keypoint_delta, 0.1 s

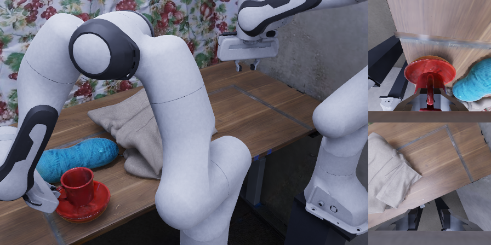R 210 527 1170, 0 100 0, 98 0 18, 36. L -364 730 781, 55 71 43, -62 1 79, 9. Camera 856, 0 54 84, 100 0 0

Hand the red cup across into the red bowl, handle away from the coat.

R500500500504500501496500499 L500513500506499493495499507
